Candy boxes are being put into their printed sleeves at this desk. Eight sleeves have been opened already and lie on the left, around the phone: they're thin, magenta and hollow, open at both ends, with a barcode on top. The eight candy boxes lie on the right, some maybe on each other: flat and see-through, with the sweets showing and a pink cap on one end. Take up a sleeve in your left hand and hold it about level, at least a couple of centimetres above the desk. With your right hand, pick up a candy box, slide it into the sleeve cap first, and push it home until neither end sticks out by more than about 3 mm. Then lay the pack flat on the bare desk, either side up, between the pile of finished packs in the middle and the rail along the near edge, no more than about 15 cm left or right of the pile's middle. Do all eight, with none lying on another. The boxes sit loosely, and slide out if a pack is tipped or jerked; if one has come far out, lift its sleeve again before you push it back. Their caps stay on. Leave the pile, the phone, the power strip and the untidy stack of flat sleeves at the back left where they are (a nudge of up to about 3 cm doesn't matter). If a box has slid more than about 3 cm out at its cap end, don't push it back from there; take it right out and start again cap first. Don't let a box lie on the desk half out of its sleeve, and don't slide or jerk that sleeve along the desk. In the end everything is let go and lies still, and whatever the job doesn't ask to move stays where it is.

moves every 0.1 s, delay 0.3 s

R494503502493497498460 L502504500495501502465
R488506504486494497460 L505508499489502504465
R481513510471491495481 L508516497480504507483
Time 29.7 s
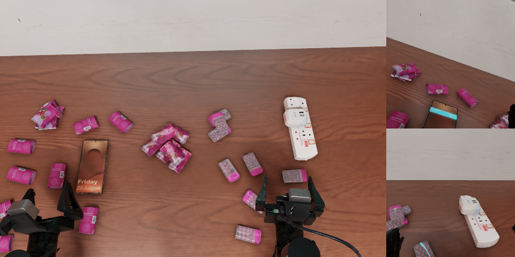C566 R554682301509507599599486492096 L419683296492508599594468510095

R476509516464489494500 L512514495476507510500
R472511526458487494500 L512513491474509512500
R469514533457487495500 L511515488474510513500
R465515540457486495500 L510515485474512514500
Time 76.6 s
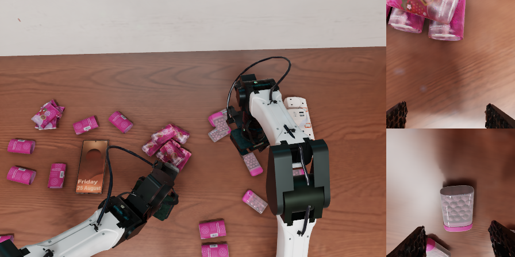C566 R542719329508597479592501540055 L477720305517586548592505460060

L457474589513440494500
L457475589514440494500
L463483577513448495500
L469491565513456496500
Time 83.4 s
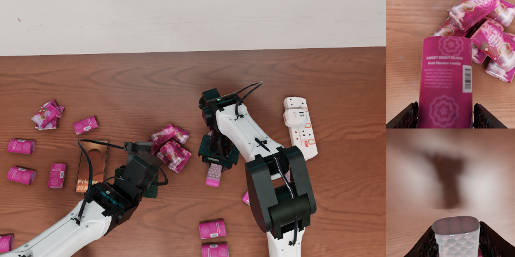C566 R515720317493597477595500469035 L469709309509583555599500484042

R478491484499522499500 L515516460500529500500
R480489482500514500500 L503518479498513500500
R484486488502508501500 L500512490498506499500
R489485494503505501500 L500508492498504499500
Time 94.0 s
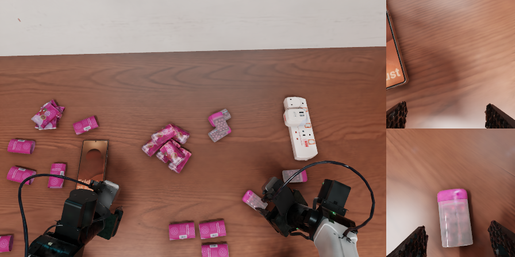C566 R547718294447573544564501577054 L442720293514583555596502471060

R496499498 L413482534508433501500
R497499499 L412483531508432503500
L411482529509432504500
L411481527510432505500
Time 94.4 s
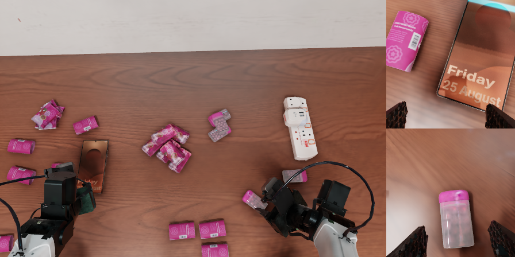C566 R547718294446572544564501577054 L418719302479583552594502535060

L428487522508444506500
L446493518507455506500
L466497509506471506500
L476497505506481506500
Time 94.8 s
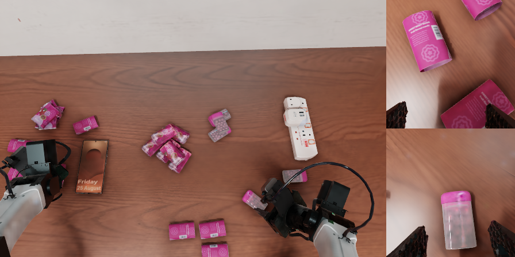C566 R546718294445571544564501577054 L394719311450582528554504584060

L483492502505488506500
L485489503505491506500
L486488504504493506500
L486488504504494506500
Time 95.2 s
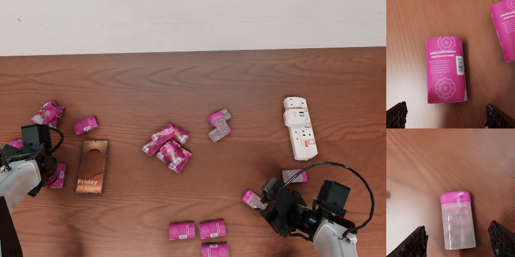C566 R546718294446571544564501577054 L387722313444582515531504595060

L486488504503494506500
L487489504503494505500
L489491503502495504500
L493495500501497503500
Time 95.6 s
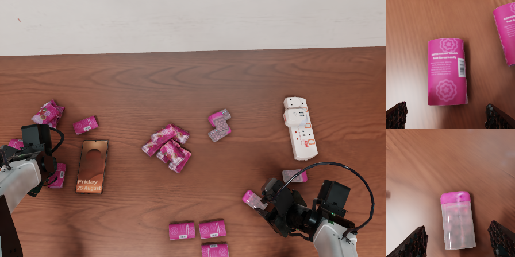C566 R546718294446571544564501577054 L386722313443581514528503596060

L496498499
hold
hold
hold
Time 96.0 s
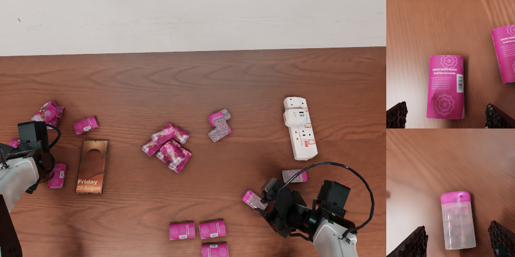C566 R546718294446571544564501577054 L383719314439578514524501597060

hold
R502508500500499500500 L502512495498500499500
R503516500 L503523490496500499500
R503524499500498500500 L503531489497500499500
R502528498 L503534488497500499500
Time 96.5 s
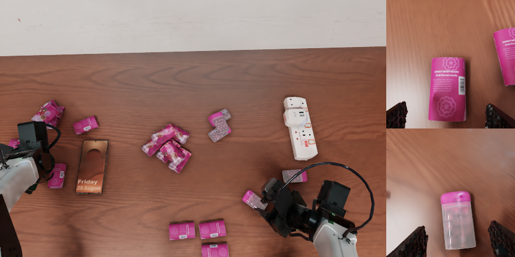C566 R546718294446571544564501577054 L383719314438577513524502597060

R501525498 L502527494498500499500
R500521498 L501518501500500500500
R500512499 L501510501
R500506499 L502506499
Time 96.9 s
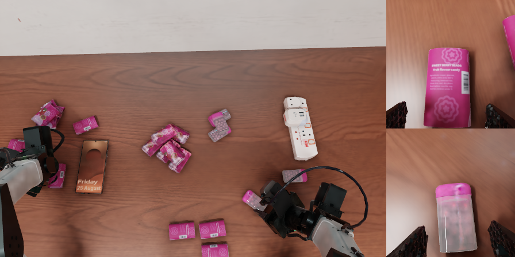C566 R547724294446572544563500578054 L382726314438578513523502597060

R501502500 L502503498
R501502501 L502503498
R501502501 L502503498
R501502501 L502503498
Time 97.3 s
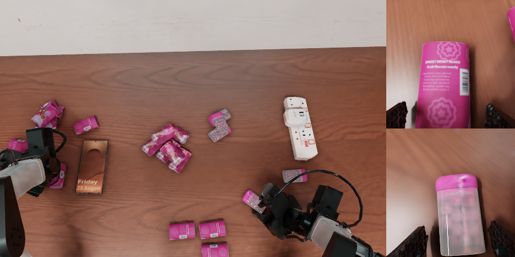C566 R547728293445572543562501578054 L382730314438578513523502597060

L502503496
L502503496
L502503496
L501502497
hold
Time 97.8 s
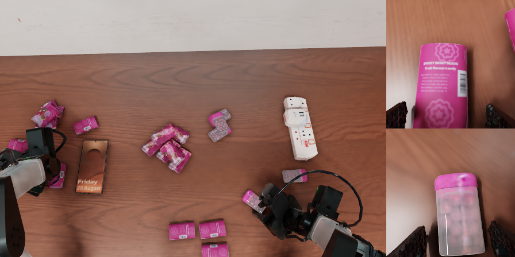C566 R547729293445572543562501578054 L382729315438577514523501597060

hold
hold
hold
R500500500500499500476 L500500500500500500476
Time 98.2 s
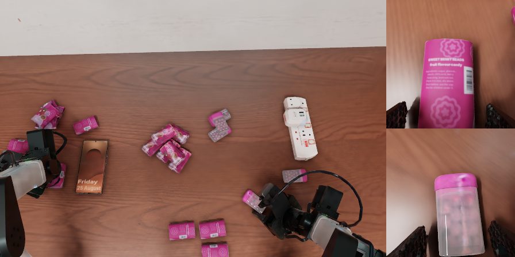C566 R547729293445571543562501578054 L382730314438578513523502597060

R500500500500499500476 L500499501500500500476
R503493505501500499489 L499491506502500500489
R507487510503500498500 L499482511504500500495
R503478511504498498500 L509477507502506499495
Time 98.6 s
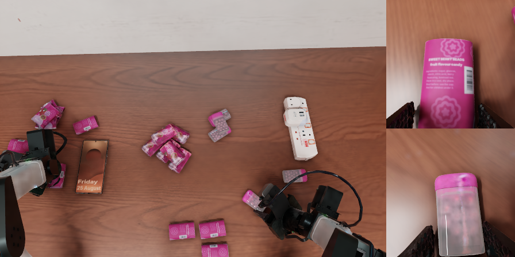C566 R547729293445571543562501579038 L382730313438578513523502597045

R499469513505495497500 L518473504500513498495
R489471514504489497506 L536466501502528499505
R481477515504483498500 L553467496502542499500
R475484516503479498500 L567472491501555499500
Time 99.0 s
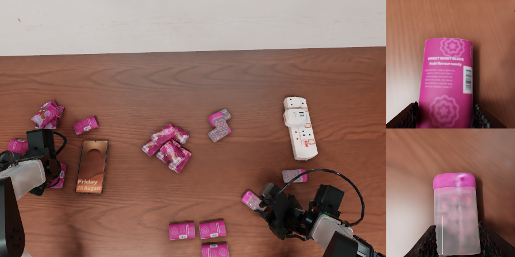C566 R547727293443572541562504579035 L383729313438578512524504597042

R471487516503477499500 L574477489500562500500
R469488516503475499500 L579484484497567501500
R468488516503475499500 L581488481496569501500
R468488516504474500500 L583489482498570501500
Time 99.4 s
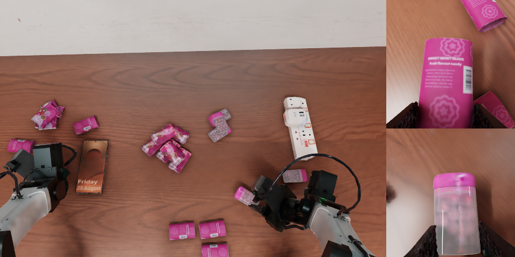C566 R541721295439572533550502587035 L395720311446577534552500585042

R468489515504474500500 L585490481499571501500
R467489515505474500500 L587491479500572500500
R467489515505474500500 L588491477501572500500
R468490515505474499500 L590488478502572499500
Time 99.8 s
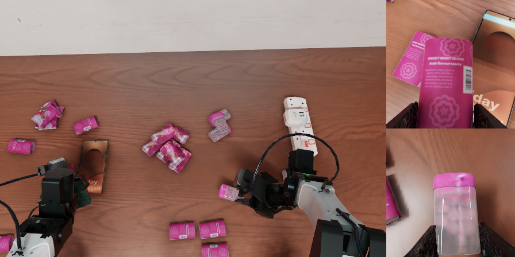C566 R530719299431572513521503598035 L421716304481578560596501529042

R470492515505474498500 L591485479503572498500
R470492514505475498500 L590484478504572497500
R470493512505476498500 L591481479505572495500
R473497505504483500500 L580484479505564494500
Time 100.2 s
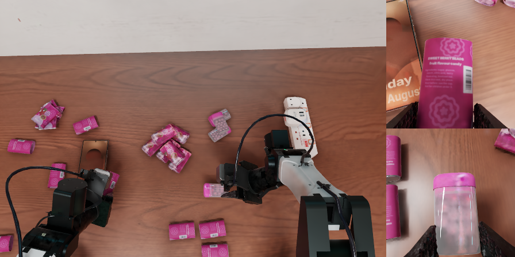C566 R519716302430571493494504600035 L445715298521580556593501462042

R477501498503490501500 L568487481505555493500
R478501494501496501500 L540494488504534493500
R476500491 L519501494502518494500
R482499490 L510498498502509494500
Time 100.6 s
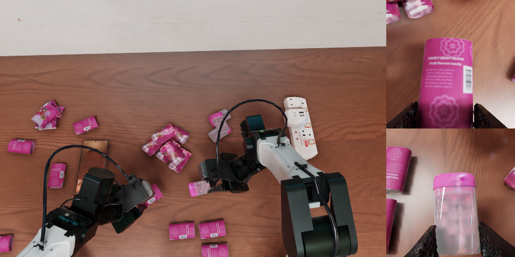C566 R511715304433571480474502596035 L466716294548582531556499417042

R490496492497501500500 L508496496501506495500
R495494497 L507495494500505495500
R496494498 L507495495500505496500
R496494498 L507494496500505496500
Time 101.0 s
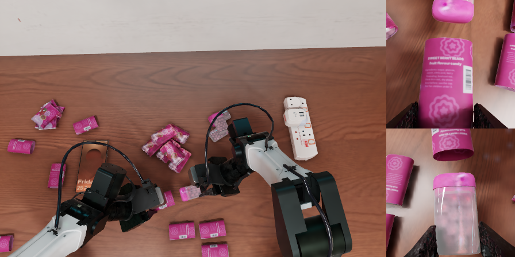C566 R504716301433571478469500595035 L474718292556580520535499406042

R496494498 L507494496500505495500
R497494498 L506494497500504496500
R497495499 L505495498500503497500
R499497499 L503496499
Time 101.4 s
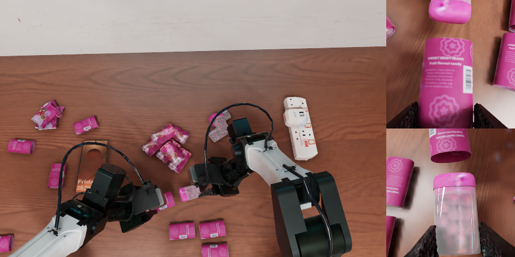C566 R504716301433571478470502595035 L474718291557580519533499406042

R499500499 L502497500
L501497501
L500498502
L500498502
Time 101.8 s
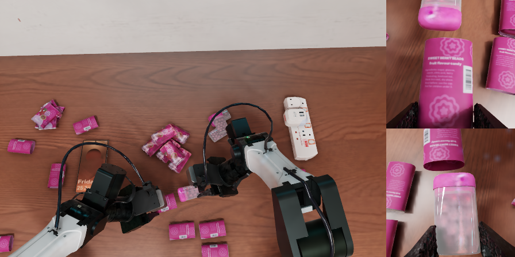C566 R503715301433571478470501595035 L475717290560578517530498405042

L500498502
L500498502
L500498502
L500498502
L500498501
L500498502
R507501503500499500500 L500498502
R514503506499498501500 L500498501
R512503506 L500498502
R509504508 L500498502
R499503501500498501500
R494503495498499500500
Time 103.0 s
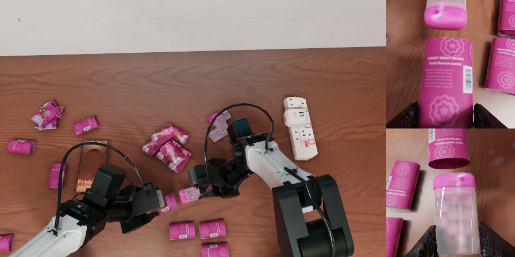C566 R505715300433571477469502595035 L476717290560578517530498405042

R495503496
R497503496497500500500
R499502499
R500502499
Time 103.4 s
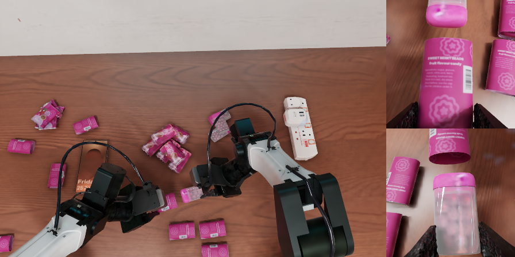C566 R505715300433570476468502595035 L476716291560578517530498405042

R500502499
R500503499
R500503499
R500503499
R500503499
R501502500
R501502500
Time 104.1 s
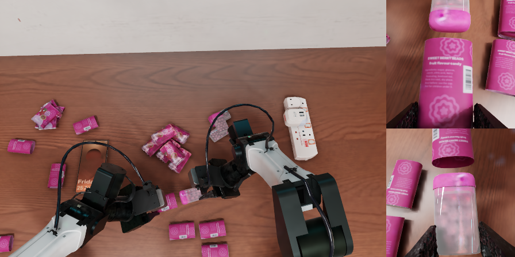C566 R504715299433570475468503595035 L476716291560578517530498405042

R501502500
hold
hold
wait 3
R496499500
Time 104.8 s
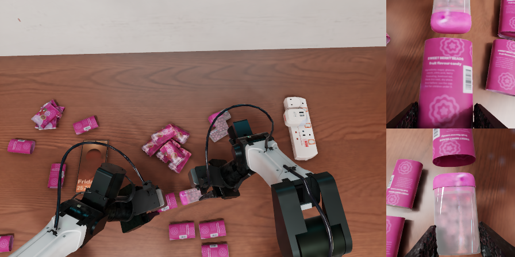C566 R505716299433570475468504595035 L476716291560578517530498405042

R492499500
R487499498
R483498496
R482498494
R483498493
R489497494
R493496494 L503498499
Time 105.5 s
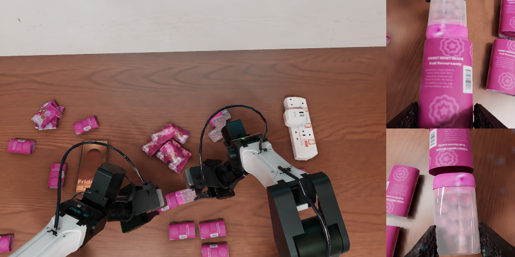C566 R501716299433570475467502594035 L475716291560578517530498405042

R495495495 L505498499
R496495495 L505497499
R496495495 L504498499
R496495495 L504498499
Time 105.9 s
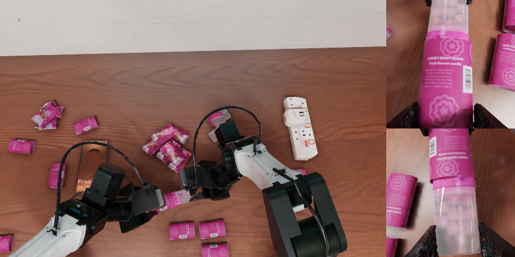C566 R498717299433570475469504595035 L474717291558580518532499405042

R496496496 L504498498
R500498499 L501500498
R499498499
hold
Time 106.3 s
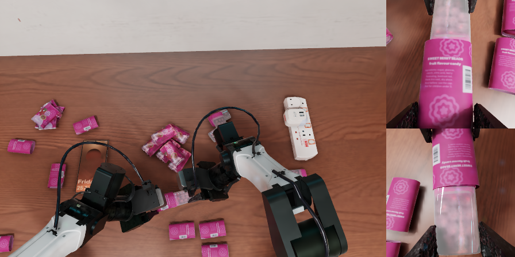C566 R497716298433570475468504595035 L475717291559579518531499405042

hold
hold
R502500502 L498502500
R503500502 L498502500
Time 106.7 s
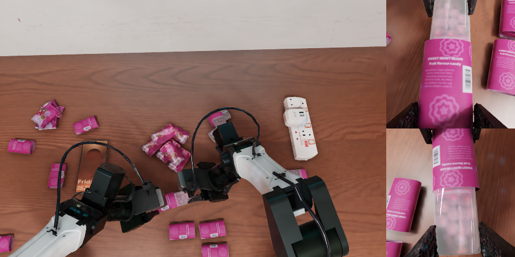C566 R497716297433570475468504595035 L475716291560578518530498405042

R503501502 L498502500
R502500502 L498502501
R502500502 L498502501
R495501500501500498500 L498502501
R489501498502500496500 L498502501
R488501498502501496508 L498502501
R490500496500501496500
R495501498499502497523
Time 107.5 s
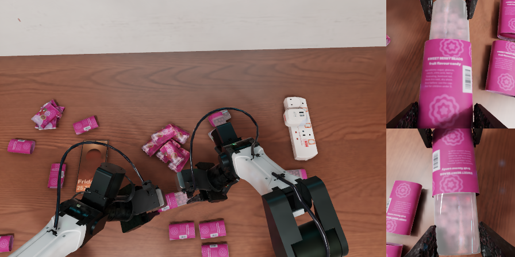C566 R496715297433570474468504595035 L476716291561578517530498405042

R497501500500501498523
R517501508501500499512
R536501517
R532504514501500505460
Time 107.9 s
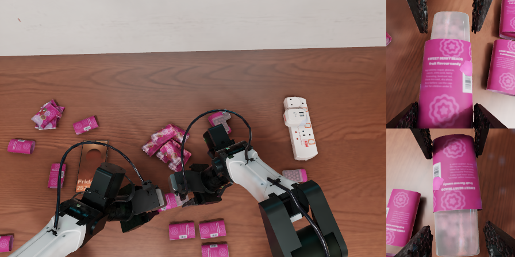C566 R493715296435572476468503595051 L475716291560578518530498405042

R515508511502500512460
R498510501498500514481
R491509494494502513500
R480503492495501509500
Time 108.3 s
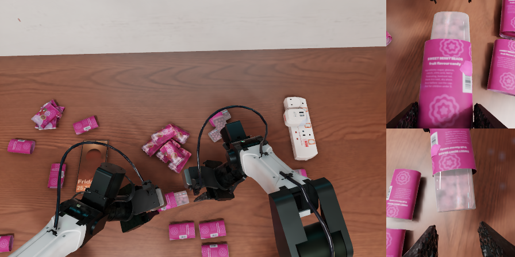C566 R502715299433571477472505596027 L475716291560578518530498405042

R470497490497499506500
R472496490496499503500
R478496490496500502500
R487495496497502502500
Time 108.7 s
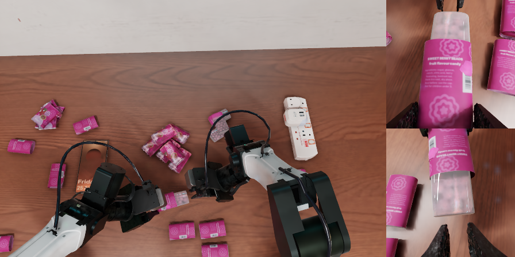C566 R500717298426564477472502596018 L475716291560578518530498405042

R490496497497501501500
R493496498
R495497499
R496497500
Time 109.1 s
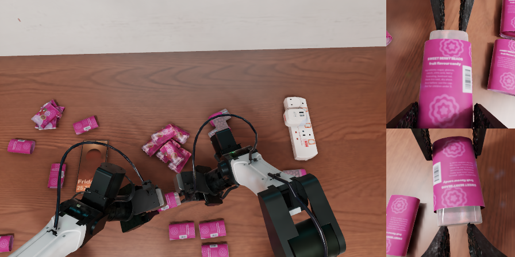C566 R493717296425562475471503596018 L475716291560578518530499405042

R496497500
R496497500
R496497500
R497497501
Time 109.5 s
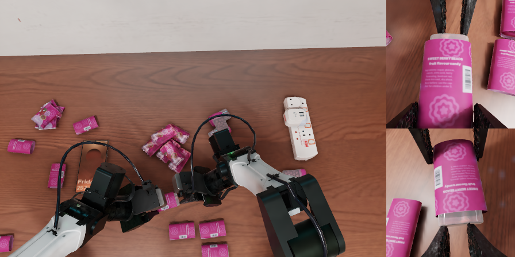C566 R492717295426562475471505596018 L475716291560578518530499405042

R498497501
R498497502
R499498502
R499498502
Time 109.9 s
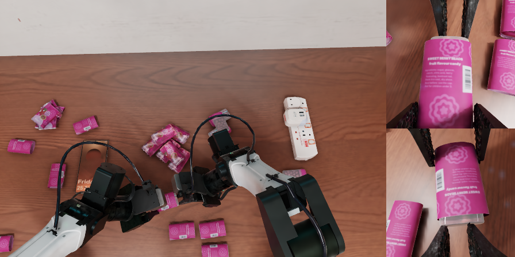C566 R492717294425561474471505596018 L475716291560578518530499405042

R499498502
R499498502
R499499502
R499499502
R500499502
R500499502
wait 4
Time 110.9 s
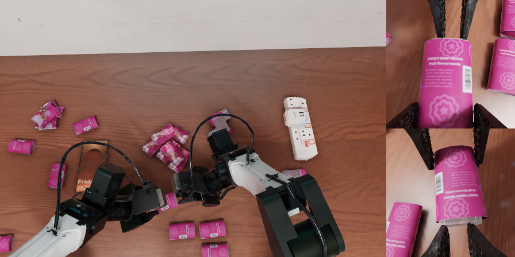C566 R491716295425561474471505596018 L475716291560578518530498405042

R499500500
R498500499
R498500499
R498500499
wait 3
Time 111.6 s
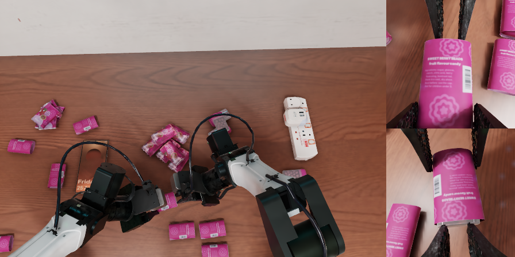C566 R491716295425561474471504596018 L475716291560578518530498405042

hold
hold
hold
hold
hold
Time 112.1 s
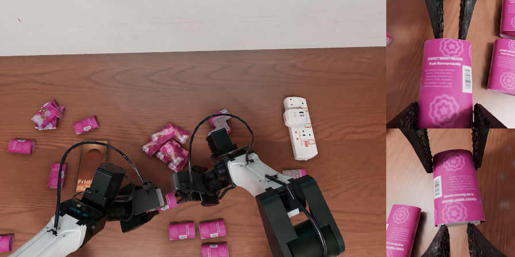C566 R490716295425561474471504596018 L475716291560578518530498405042

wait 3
R504498506502501501500
R508495512505501501500
R520499513504500499500 L501497499501500499500
R532503513503500497500 L502494498502500499500
R549501515506501490537 L504497490
R560500517509501483537 L506498483502500500500
R573499519512501473517 L512500472502503500500
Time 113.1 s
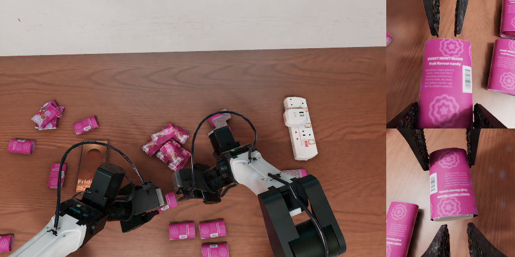C566 R493715297425561476472504596018 L475717291560578518531498405042

R581498521515501466500 L515501466502505500500
R587500520514502461500 L517502461502507499500
R591503517510503458500 L517503460502507499500
R587504513506503459500 L516504461502506499500
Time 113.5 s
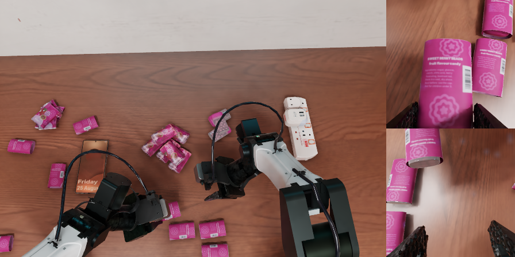C566 R508714301432571479477506597054 L478717285561578516528498404042

R582503510504502461500 L515504463502505499500
R556505503502501472500 L510511473501502501500
R533507498500502482500 L506517482501499502500
R517506496499501490500 L502521490501500502500
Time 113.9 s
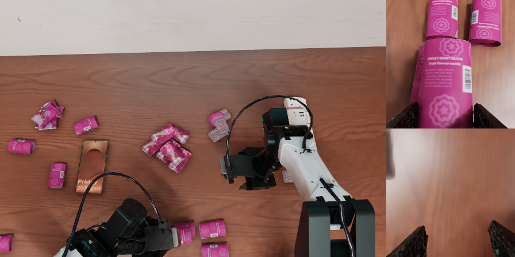C566 R532712308461592494484500599054 L485719271563577509516499401042

R511505494498501494500 L498524492500502503500
R509504494498501496500 L497520496501502502500
R508504494498501497500 L498516498
R507504494498501497500 L498509498
